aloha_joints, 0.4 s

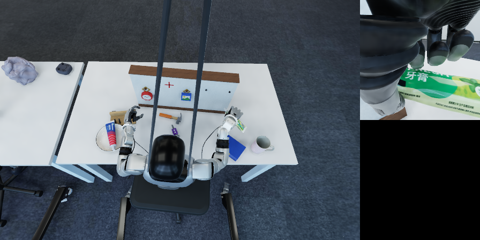R joints -22 -34 -3 2 -67 32 49, 379 -297 137, 47 38 -79, 81 -54 23, 28, tips -40 72 130, -38 114 129, -32 75 77, -47 78 73, -57 81 60. L joints 4 28 5 -7 11 17 -5, 355 218 114, 61 -74 -29, 79 58 21, 37, tips 12 72 133, 10 122 131, 14 81 76, 29 84 75, 42 84 66. Camera -196 -47 1057, 48 3 -88, 9 -100 2
[0.062, 0.482, 0.081, -0.123, 0.185, 0.292, -0.087, 0.44, 0.012, 0.072, 0.133, 0.010, 0.122, 0.131, 0.014, 0.081, 0.076, 0.029, 0.084, 0.075, 0.042, 0.084, 0.066, -0.379, -0.591, -0.061, 0.032, -1.174, 0.555, 0.848, 0.34, -0.040, 0.072, 0.130, -0.038, 0.114, 0.129, -0.032, 0.075, 0.077, -0.047, 0.078, 0.073, -0.057, 0.081, 0.060]

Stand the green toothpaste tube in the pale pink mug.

[-0.010, 0.643, 0.057, -0.143, 0.266, 0.441, -0.198, 0.41, 0.012, 0.072, 0.133, 0.010, 0.122, 0.131, 0.014, 0.081, 0.076, 0.029, 0.084, 0.075, 0.042, 0.084, 0.066, -0.307, -0.625, -0.250, -0.176, -1.128, 0.640, 0.870, 0.00, -0.039, 0.072, 0.130, -0.038, 0.115, 0.129, -0.032, 0.075, 0.077, -0.047, 0.078, 0.073, -0.057, 0.081, 0.060]
